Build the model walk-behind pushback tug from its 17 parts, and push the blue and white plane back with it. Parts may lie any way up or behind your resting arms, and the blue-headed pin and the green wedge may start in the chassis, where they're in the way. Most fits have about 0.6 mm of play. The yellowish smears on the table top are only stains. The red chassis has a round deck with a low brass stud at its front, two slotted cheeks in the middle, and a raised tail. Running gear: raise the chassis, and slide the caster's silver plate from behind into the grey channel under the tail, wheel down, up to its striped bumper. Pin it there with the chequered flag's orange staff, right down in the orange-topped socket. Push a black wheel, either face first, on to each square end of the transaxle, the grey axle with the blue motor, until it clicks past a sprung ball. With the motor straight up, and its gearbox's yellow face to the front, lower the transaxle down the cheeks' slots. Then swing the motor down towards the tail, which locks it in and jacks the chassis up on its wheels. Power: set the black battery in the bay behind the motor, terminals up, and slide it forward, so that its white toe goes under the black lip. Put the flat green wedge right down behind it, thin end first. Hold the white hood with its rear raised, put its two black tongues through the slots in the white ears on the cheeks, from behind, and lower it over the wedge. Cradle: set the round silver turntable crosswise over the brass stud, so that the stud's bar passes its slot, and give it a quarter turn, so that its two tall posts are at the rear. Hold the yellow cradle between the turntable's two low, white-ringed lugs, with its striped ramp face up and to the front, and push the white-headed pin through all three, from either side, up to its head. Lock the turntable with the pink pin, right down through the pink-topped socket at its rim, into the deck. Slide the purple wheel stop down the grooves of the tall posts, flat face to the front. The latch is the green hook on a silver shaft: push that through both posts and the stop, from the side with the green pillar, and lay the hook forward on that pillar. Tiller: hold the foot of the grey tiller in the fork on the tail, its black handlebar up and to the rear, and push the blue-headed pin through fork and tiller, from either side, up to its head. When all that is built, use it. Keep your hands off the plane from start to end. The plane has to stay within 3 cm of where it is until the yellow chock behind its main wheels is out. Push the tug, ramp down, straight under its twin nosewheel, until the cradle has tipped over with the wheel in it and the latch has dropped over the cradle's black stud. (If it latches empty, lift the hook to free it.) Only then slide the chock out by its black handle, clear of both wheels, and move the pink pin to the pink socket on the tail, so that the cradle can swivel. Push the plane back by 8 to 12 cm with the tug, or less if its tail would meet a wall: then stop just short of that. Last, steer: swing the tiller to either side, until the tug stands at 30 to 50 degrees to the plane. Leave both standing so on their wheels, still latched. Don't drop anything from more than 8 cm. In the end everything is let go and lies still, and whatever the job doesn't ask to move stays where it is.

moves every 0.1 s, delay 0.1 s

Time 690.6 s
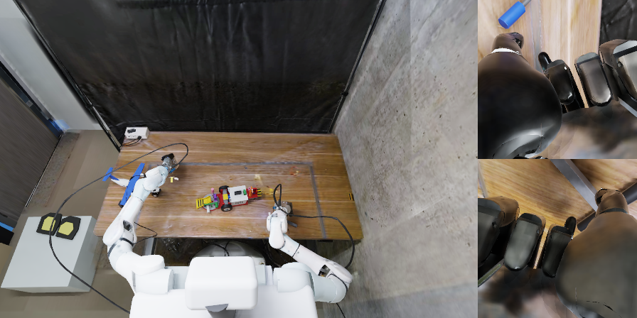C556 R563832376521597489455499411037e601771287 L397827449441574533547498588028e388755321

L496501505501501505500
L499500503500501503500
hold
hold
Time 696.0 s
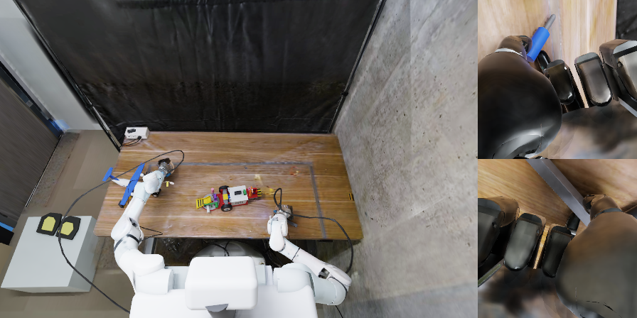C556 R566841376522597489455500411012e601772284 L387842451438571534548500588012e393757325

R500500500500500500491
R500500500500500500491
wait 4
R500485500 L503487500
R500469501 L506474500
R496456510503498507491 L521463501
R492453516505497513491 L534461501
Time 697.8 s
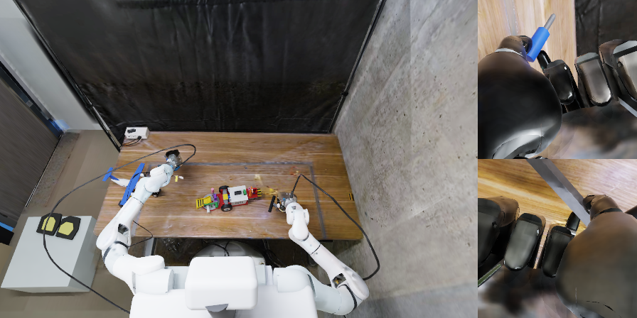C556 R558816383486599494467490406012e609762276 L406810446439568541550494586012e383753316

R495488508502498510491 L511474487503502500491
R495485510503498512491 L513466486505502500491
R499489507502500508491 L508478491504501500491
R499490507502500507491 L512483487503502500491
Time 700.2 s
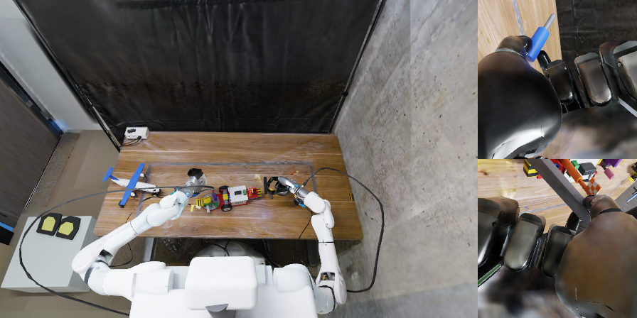C556 R542795398420560494498487401012e595778279 L449783404459567562569478569012e371748295

R493492509502497510491 L521500478499503496491e503511491
R492491511502497512491 L527501472499504494491
R495493508502499508491 L518501480499503496491
R495493508502499508491 L519501481498503495491
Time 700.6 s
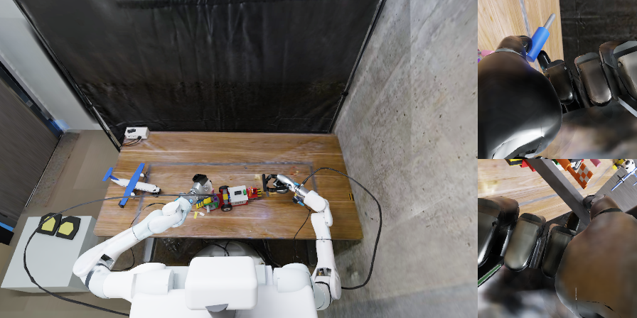C556 R539792401413549492503489401012e592780283 L458783396466570563570475566012e371751292

R493492509503497510491 L523499479498504494491
R491493511502497512491 L529500475498505492491
R494494509502498508491 L519500483499503495491e505512492
R494494508502498508491 L521501485499502493491e507516491
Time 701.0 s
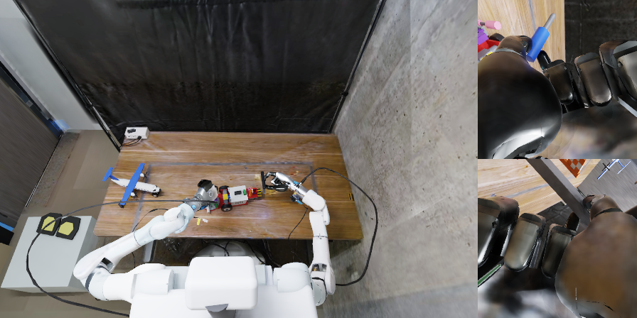C556 R537790404408537490507492401012e588782288 L467783388475573563571470563012e372753289

R493494509502497511491 L527500483499503489491
R491495511502497513491 L533500479498504487491
R489499514503497515491 L534504484498503485491
R488502515504496516491 L537504491499502482491
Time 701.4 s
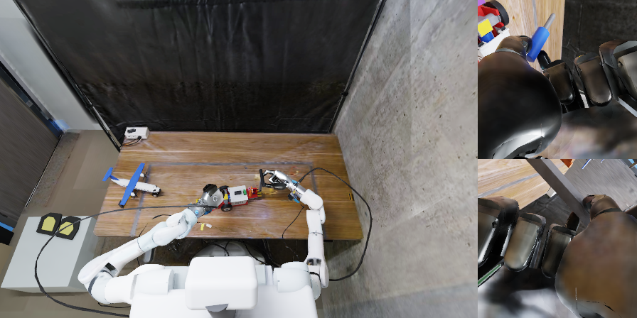C556 R534789406403523487512496401012e583784294 L477781383488576564569460560012e375759286

R491503512502497511491 L525507495498501487491
R495508509501499505491 L523512501499500488491
R499515505 L528514509501499486491
R499517503500500502491 L525517506499500488491
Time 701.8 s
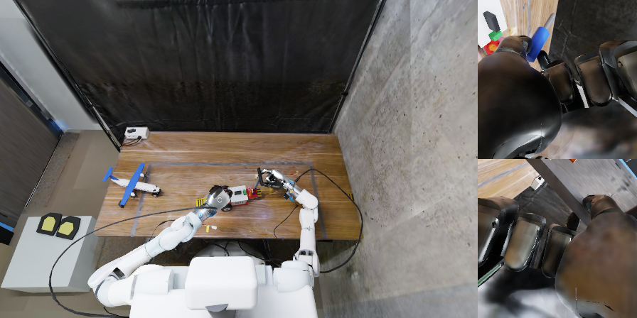C556 R531792409402511484516500401012e576784304 L488782383504575566560445558012e381768282

R499507502 L524521505500501491491
R500499502 L525523509503500491491
R500497501 L530529508502501491491
L520522503500501495491
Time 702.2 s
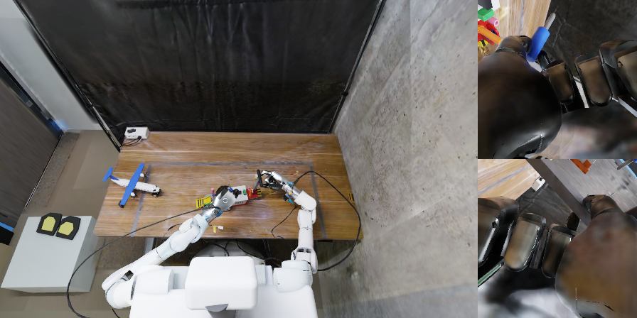C556 R531796410402510484516500401012e575783306 L498789387515571569552435555012e390777280

L520521501501501497491
L524520501503502497491
L529527498502503497491
L529526497503504498491
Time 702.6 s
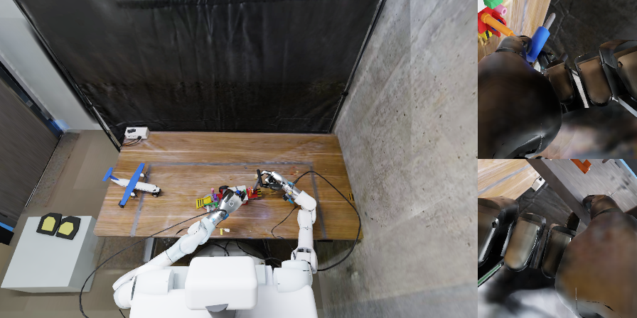C556 R531796410402510484516500401012e575783306 L507797388520567571550431551012e398783280

L530526495503505499491
L526524495502504500491
L526523495502504500491
L528523494503504500491
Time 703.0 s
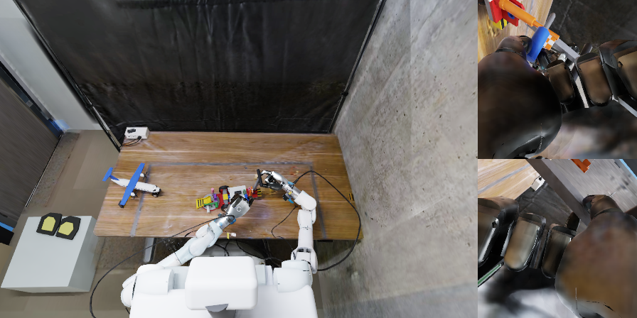C556 R531796410402510484516500401012e575783306 L517806386525564573553428545012e405787281

L526523494503504500491
L522523497502504500491
L517521501501503500491
L514518502501502501491
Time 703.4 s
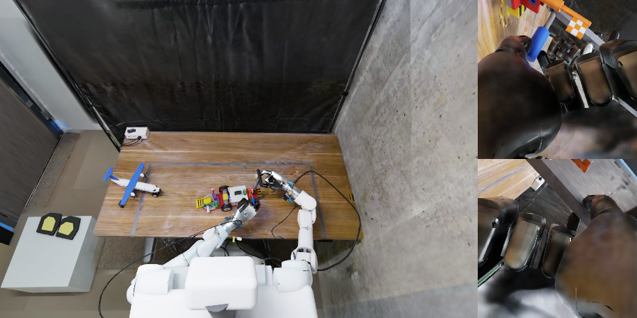C556 R531796410402510484516500401012e575783306 L526815384529561574555426539012e412789282

L511513501
L506511503
L502510505
L500509506
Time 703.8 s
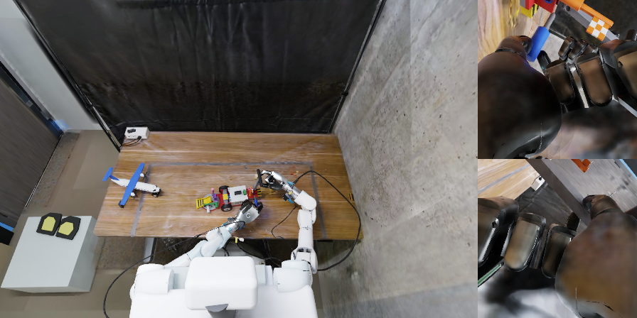C556 R531796410402510484516500401012e575783306 L529820385530560574556426538012e416790284

L501507505
L501506505
L501506505
L501506505
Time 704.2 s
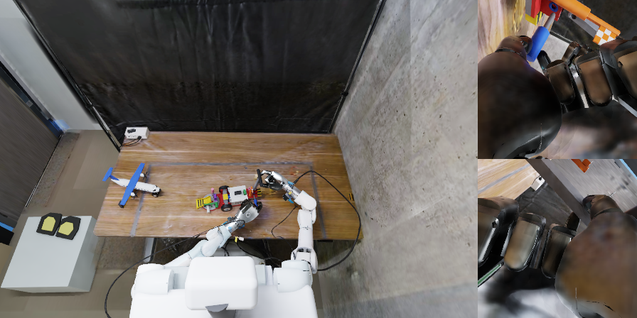C556 R531796410402510484516500401012e575783306 L529823387530560574556426538012e417790285

L501504503
L501501502
hold
hold
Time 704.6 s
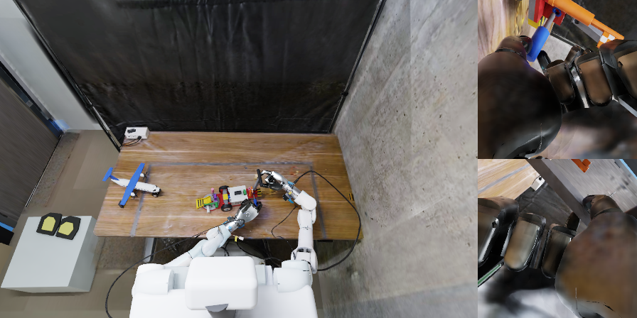C556 R531796410402510484516500401012e575783306 L529825388530560574556426538012e418790286

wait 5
R499502500
R498504500499501500491
R499506500
R499508499
R500508499
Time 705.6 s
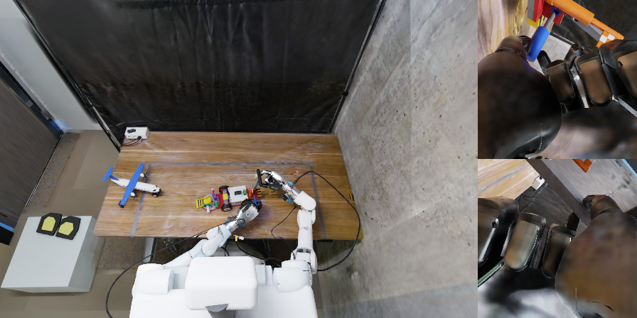C556 R531796410402509485515500401012e574784306 L529824388530560574556426538012e418790286

R500508499
R499506500
R499506500
R499507500
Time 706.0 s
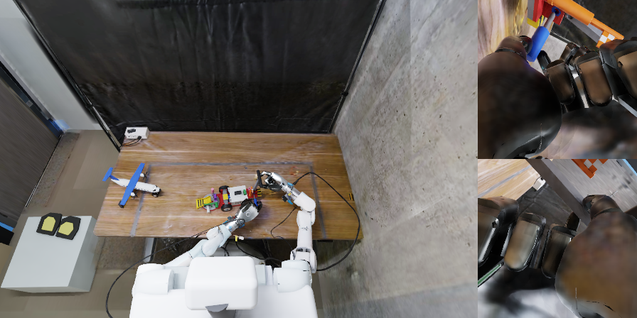C556 R531798410402509485515500401012e574783307 L529824388530560574556426538012e418790286

R499510500
R499509500
R499508500
R499508500
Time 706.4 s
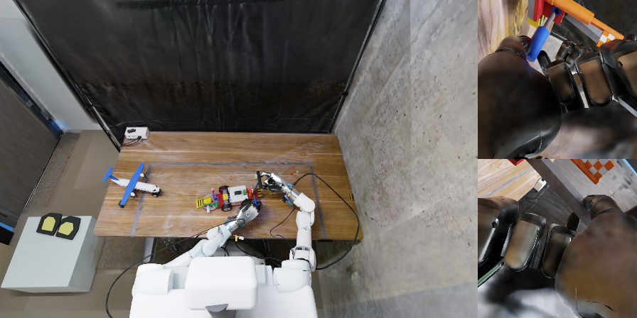C556 R531801410402509485515500401012e573783309 L529824388530560574556426538012e418790286

R499508500
R499505500
R499503500
R499502500
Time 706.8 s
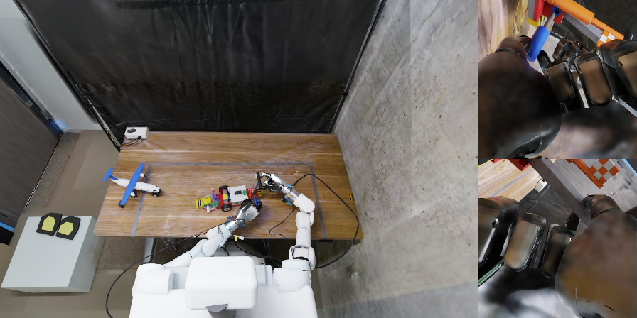C556 R531802410402509485515500401012e573782310 L529824388530560574556426538012e418790286

R499502499
R500502499
R499502499
R500502499
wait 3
L500501502501499501491
R500500500 L500501503502498501491
L499500505
L499500505
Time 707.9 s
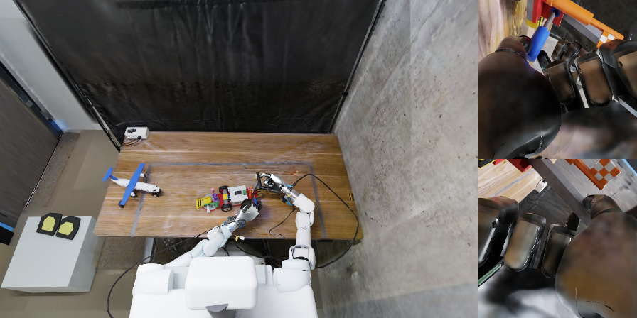C556 R530803410402509485515500401012e573782310 L529825389528560575556426537012e419791286

L498500505
L499499505
L499499505
L498499506
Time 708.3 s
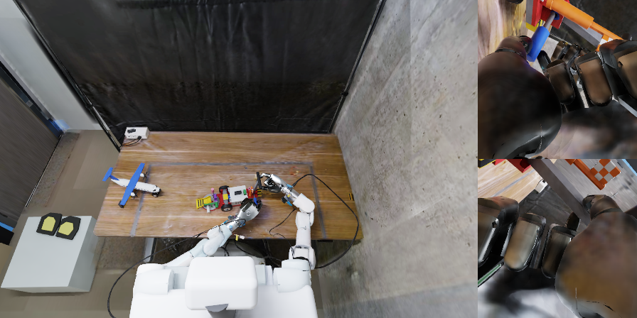C556 R531803410402509485515500401012e573783310 L529825390528560575556426538012e419790287

L498499508
L497499510
L496498510
L500500500500500500491
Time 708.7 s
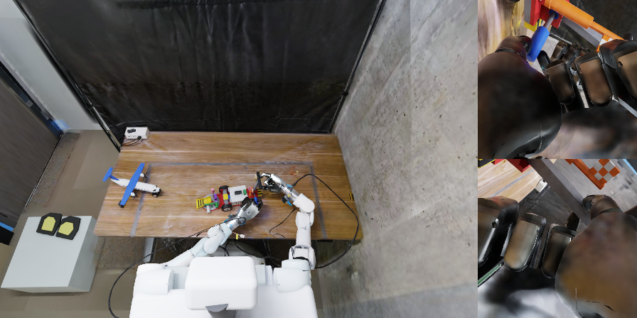C556 R531803410402509485515500401012e573783310 L530825392529559575556426537012e420790288

L500500500
hold
hold
L498500504
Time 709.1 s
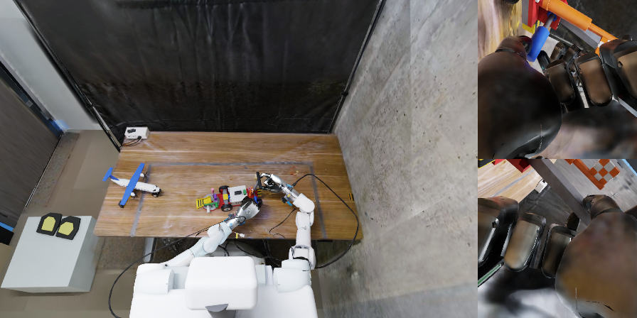C556 R530803410402509485515500401012e573783310 L530825392529559575556426537012e420790289

L497500507
L497500507500499501491
L496500507
L495500509
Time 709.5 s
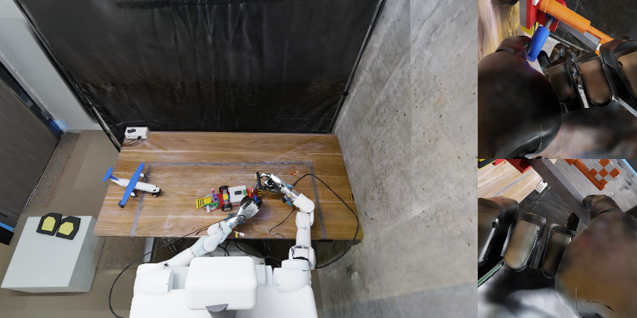C556 R530803410402510485515500401012e573783310 L530825393529560575556426537012e420790289

L495500508
L495500509
L495500510500498500491
L495500509
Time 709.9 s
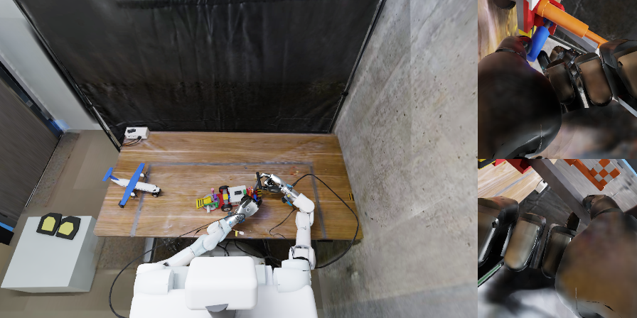C556 R530803410402510485515499401012e573783310 L529825395529560575557426537012e420790290

L494501510
L492501512
L492501512500498501491
L500500500500500500491
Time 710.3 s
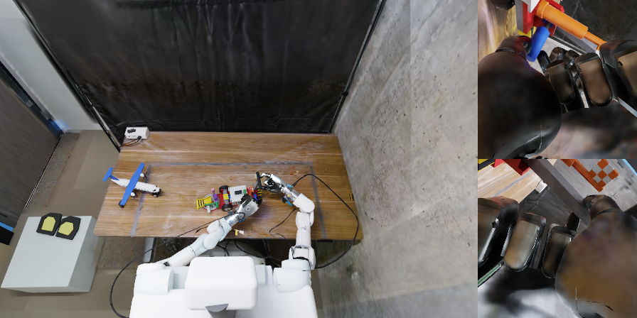C556 R531803410402510485515500401012e573783310 L530825396530560575556426537012e420790291

L500500500
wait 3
L497500500
L496501498500498501491
L495501497
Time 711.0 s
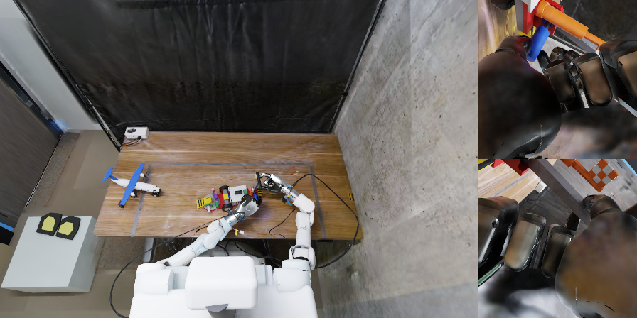C556 R530803410402510485515500401012e573783310 L530825396529560575556426537012e420790291

L494501496500498501491
R502500501 L495501498
R502499502 L497501499
R502499502 L498501499
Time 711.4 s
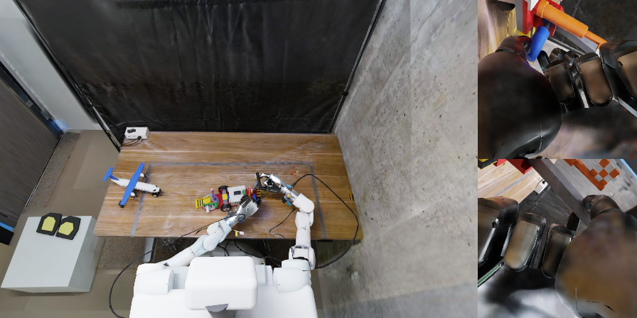C556 R530803409402510484516500401012e573783310 L528824395527560575556427538012e420790290

R502499501 L498501499
R501499501 L498501499
hold
hold
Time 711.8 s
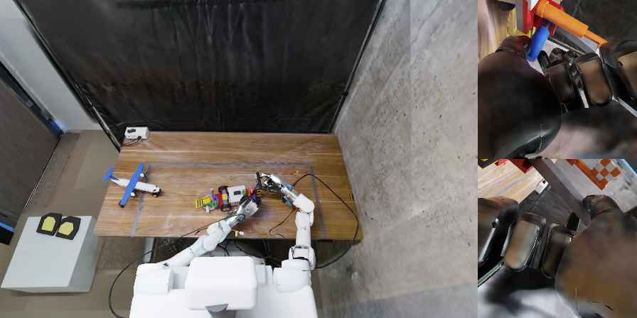C556 R530803410402509485515499401012e573783310 L528824395527560575556427538011e419790290

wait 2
R501499501 L498501501501501500491
R502498501 L497501501502503501491
R502498501 L497501503
R501498500 L498501504
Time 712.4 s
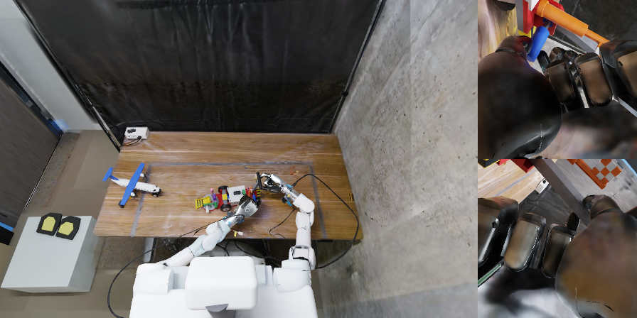C556 R531803410402510485515499401012e573783310 L528824394529559576557426536011e419790290

R500498500 L498501505
R500498500 L498502505
R500499500 L498502505
R500500499 L497502505
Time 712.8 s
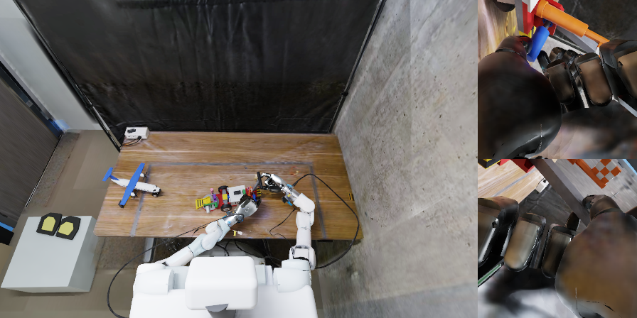C556 R531803410402510485515499401012e573783310 L528824395529558576558426535011e418790291

L497502504
L497502504
R499500500 L497502504
R498500500 L497502505
L497502505
R498499500 L497502505
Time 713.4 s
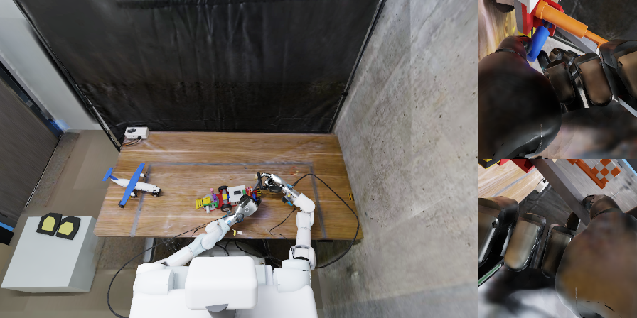C556 R531803410402510485515499401012e573782310 L528824395529558576558426535011e418790291

L497502504
R499499499 L498502504
R500499499 L498502504
L497502504
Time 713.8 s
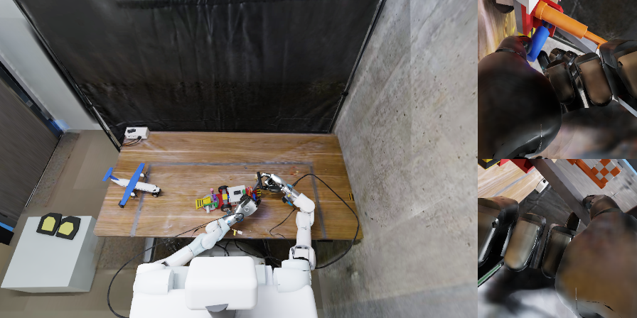C556 R531802410402509485515499401012e573783310 L528824395529558576558426535011e418789291

R500500500 L497502504
L497502505
L497502505
L497502504
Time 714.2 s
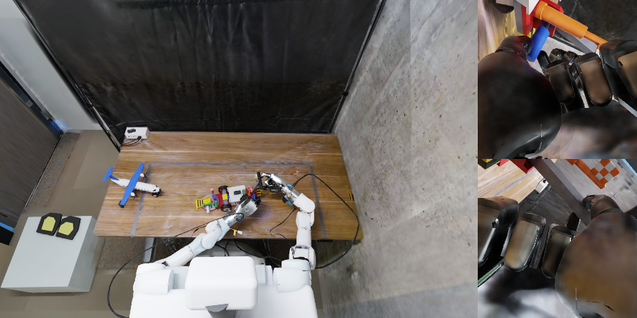C556 R531802410402510485515499401012e573782310 L528824396529558576558426535011e418789291

L497502504
L497502504
L497502504
L497502504
L497502504
L497502504
L497502507
L497502510
L496502511
L496502510
L496502508
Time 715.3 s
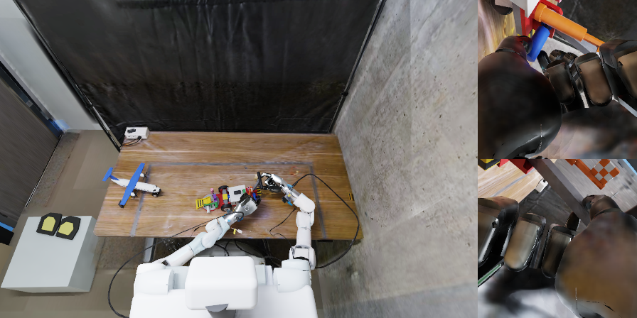C556 R531802410402509485515499401011e573782310 L528824397530558575558426534011e419789292

L496502507
L495502506
L495502506
L495502506
L495502506
L495502506
R498501499 L495501507
R498501499 L496501507
R498501499 L496501507
R498502499 L496501508
R498502499 L496501508
R497502498 L496501508
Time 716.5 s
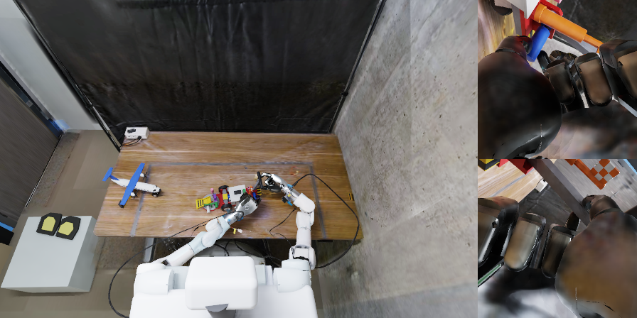C556 R531802410402509485515500401011e573782310 L528824397530558575558426534011e419789293

R497503498 L497500508
R497503498 L497500508
R496503497 L496500507
R496503497 L496500507
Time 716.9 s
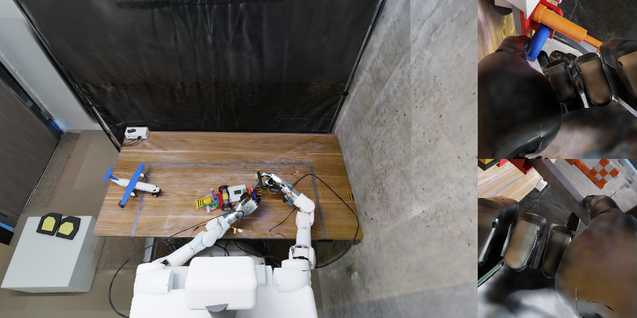C556 R531802411401509486514500401011e573782311 L528824398530559575558426534011e419789293

R497503497 L496500507
R497503497 L496500507
R497503497 L496500507
R497503497 L496500507
R497503497 L496500507
R497503497 L496500507
R497504497 L496500507
R497505497 L496500507
R497506497 L496499507
R497506497 L496499507
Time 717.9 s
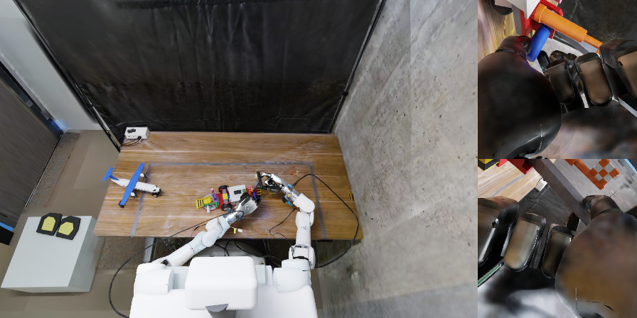C556 R531803410401509486514500401011e573782311 L528825398530559575558426535011e420789293

R497506497 L496498507501499494491
R497506497 L496498507502499488491
R497506497 L496499507502498487491
R498506496 L497499507502498489491
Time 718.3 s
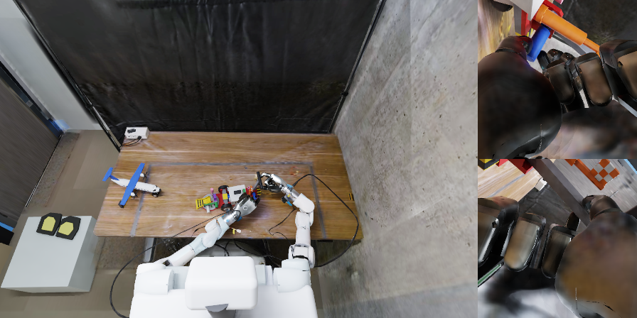C556 R531803411401509486514501401011e572782312 L528825398536555576551420533011e421790293

R498506496 L497498507500498500491
R498506496 L497498507498498510491
R497506495 L496496506498499512491
R497506495 L496496506499499511491
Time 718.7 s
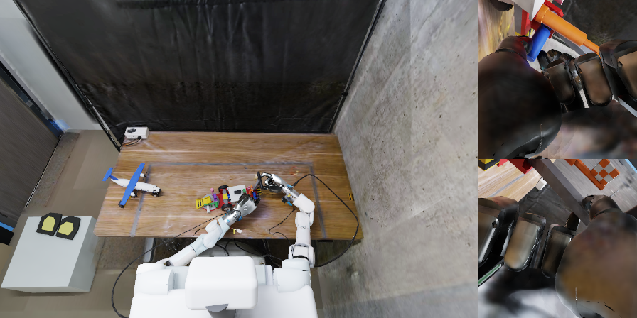C556 R531803411401509486514501401011e572782312 L528825398534556576552422535011e422790292

R497506495 L496497506500499506491
R498505495 L496497506
R498506496 L496497506
R498506496 L497497506
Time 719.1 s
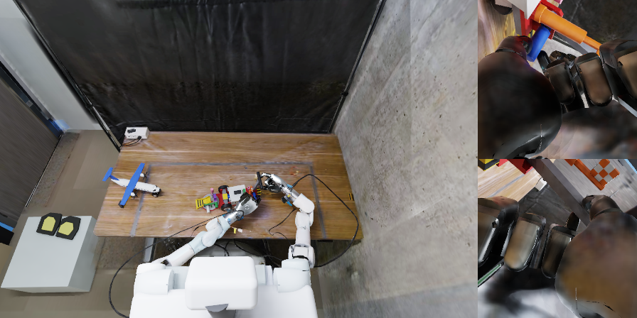C556 R531803410401509486514501401011e572782312 L528825398530559575558427535011e419789293

R498506496 L497497507
R498506496 L497497507
R498505496 L497497507
R498506496 L497497506
R498506497498499499491 L497496505
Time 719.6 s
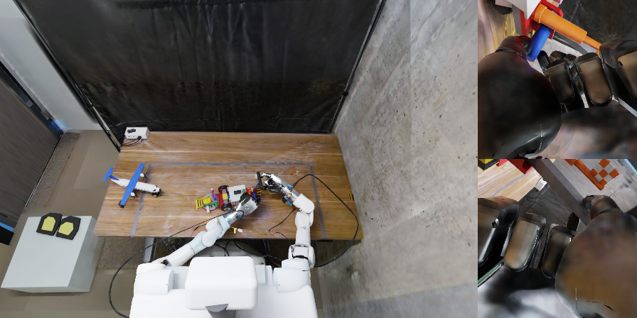C556 R531803410401509486514501401011e572782312 L528825398530559575558427535011e419789293

R497507498496499499491 L497496505
R497507498496499498491 L497495504
R498507498496499498491 L498495503
R499507497497499499491 L499494503
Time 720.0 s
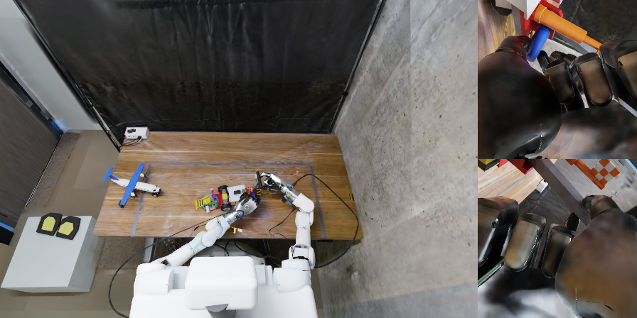C556 R530803411401509485514498401011e573782311 L528825398529560575558427536011e419789293

R499507497 L499492504
R499507497 L501494505
R499507497 L502495505
R499507497 L502497505
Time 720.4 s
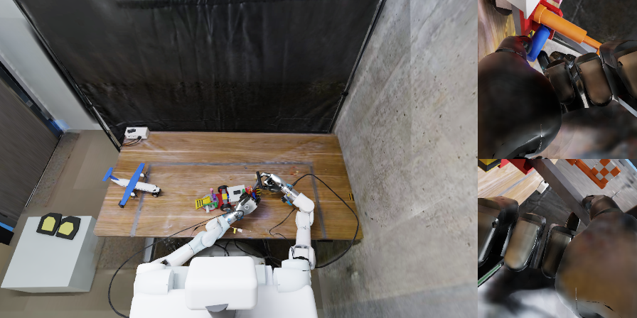C556 R531803411401509485515497401011e573782310 L528825398529560575558427536011e419789293

R498506497 L500498505
R498506497 L498498505
R498506497 L496497505
R498506497 L496496505
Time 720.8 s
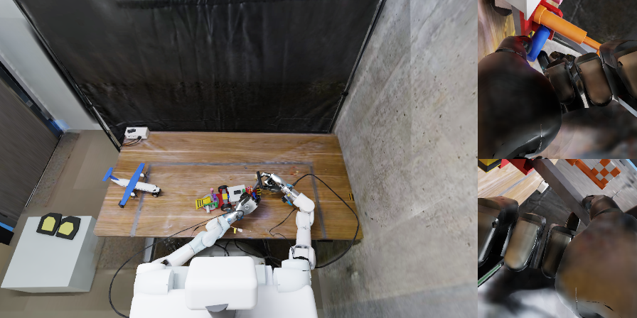C556 R531803411401509485514497401011e573782310 L528825398529559575558427536011e419789293

R498506497 L496494506
R498505498 L498493506
R498505498 L500492507
R498505498 L500494508
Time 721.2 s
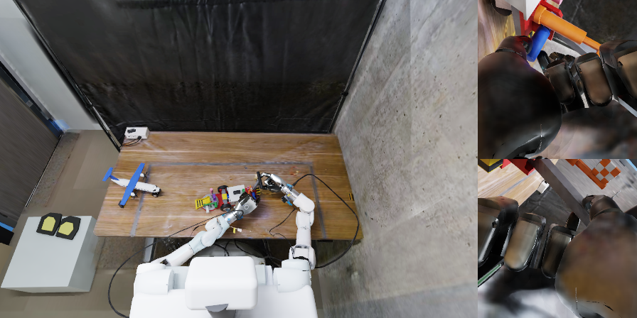C556 R531803411401509485514497401011e573782310 L527825398529560575558427536011e419789293

R498505497 L500495509
R498505497 L499495510
R497505497 L499495509
R497505497 L499495508
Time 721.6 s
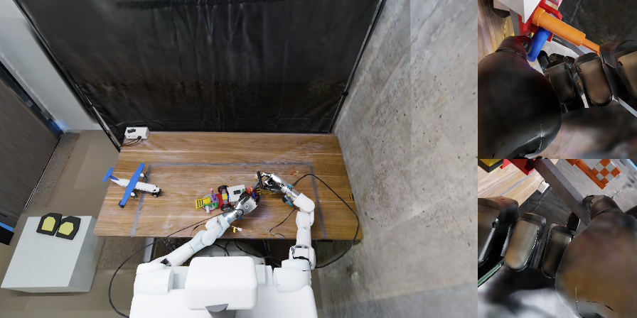C556 R531803411401509486514497401011e573782310 L527825399529560575558427536011e419789294

R497505497 L499495507
R497505497 L499495507
R497505497 L499495507
R497505497 L499495506
R497505497 L498495506
R497505497 L498495506
R497505497 L499495506
R497505496 L499495506501499500532
R497505496 L499495506501499500532
R497505497 L499495506501499499521
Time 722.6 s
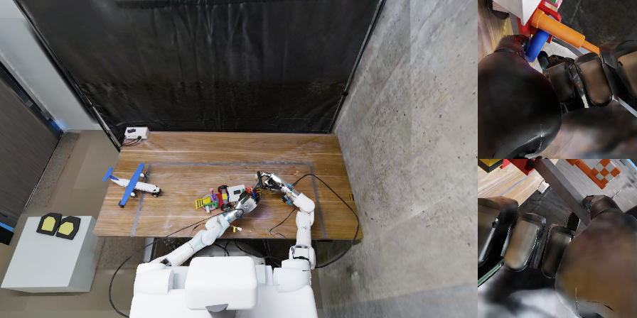C556 R531803411401509485514497401011e573782310 L527825400528560575558427536026e419789294

R497505498 L503497500
R497505498 L503499498
R498505498 L502499498
R498505498 L502499499
